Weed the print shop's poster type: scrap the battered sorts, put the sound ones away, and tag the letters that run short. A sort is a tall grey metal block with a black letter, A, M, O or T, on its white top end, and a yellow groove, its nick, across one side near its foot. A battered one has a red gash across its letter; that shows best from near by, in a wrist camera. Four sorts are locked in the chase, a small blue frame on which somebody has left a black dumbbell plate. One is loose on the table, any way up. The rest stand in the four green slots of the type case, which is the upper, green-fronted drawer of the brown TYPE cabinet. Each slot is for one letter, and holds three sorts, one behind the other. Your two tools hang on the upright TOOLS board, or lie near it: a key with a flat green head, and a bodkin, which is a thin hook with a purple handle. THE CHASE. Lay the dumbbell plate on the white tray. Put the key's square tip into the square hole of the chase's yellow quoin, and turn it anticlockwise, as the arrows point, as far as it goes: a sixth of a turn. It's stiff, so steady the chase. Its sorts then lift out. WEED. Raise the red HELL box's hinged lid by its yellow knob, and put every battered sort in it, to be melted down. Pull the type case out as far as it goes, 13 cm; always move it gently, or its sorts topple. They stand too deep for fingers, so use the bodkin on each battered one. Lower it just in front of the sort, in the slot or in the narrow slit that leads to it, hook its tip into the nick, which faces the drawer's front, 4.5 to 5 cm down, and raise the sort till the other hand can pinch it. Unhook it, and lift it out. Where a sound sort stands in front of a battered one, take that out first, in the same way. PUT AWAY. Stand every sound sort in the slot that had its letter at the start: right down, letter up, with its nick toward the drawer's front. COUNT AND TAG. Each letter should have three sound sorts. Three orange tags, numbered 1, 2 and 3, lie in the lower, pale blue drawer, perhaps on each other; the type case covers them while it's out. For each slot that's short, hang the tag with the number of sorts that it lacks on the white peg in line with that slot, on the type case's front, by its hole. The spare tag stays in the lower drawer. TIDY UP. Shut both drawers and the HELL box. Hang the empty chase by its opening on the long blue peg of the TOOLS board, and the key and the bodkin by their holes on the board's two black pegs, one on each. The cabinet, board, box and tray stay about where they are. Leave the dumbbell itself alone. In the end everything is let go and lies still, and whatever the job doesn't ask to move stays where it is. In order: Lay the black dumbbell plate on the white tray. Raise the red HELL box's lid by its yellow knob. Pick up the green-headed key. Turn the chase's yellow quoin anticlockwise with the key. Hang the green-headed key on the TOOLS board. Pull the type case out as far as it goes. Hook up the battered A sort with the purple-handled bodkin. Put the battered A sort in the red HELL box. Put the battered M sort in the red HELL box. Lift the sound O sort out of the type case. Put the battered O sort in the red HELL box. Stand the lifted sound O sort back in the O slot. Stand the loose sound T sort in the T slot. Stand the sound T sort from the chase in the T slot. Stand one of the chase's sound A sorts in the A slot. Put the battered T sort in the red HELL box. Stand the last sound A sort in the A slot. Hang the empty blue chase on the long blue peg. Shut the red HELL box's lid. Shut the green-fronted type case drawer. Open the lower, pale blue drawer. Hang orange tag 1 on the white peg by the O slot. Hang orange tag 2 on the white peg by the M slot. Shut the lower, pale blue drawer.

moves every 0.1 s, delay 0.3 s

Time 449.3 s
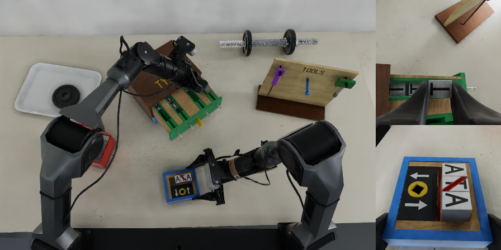C568 R509714291420558482478500598088 L519681359571570510550460423022

R508511500501500495490 L501495501
R507511500501500495490 L501497501
R507511500501500495490 L501498501
R507511500501500495490
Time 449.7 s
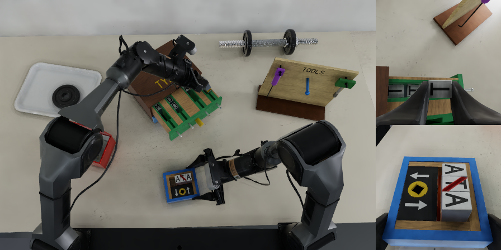C568 R509714291420558482478500598088 L519679359571569511550460423022

R508511500501500495490
R508511500501500495490
R507511500501500495490
R507511500501500495490
R508511500501500495490
R508511500501500495490 L500503499500501501490
R507511500501500495490 L501505498500502502490
R507511500501500495490 L501507498
R507511500501500495490 L500510499500502502490
R508511500501500495490 L496512500499501503490
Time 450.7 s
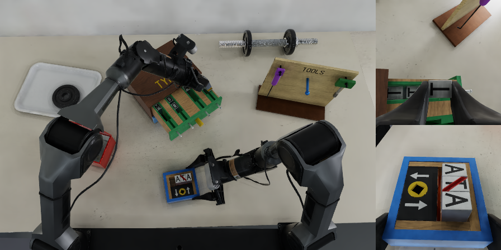C568 R509714291420558482478500598088 L519678359572569511550461423022

R508511500501500495490 L493512501
R507511500501500495490 L493511500
R507511500501500495490 L492511500
R508511500501500495490 L492511499
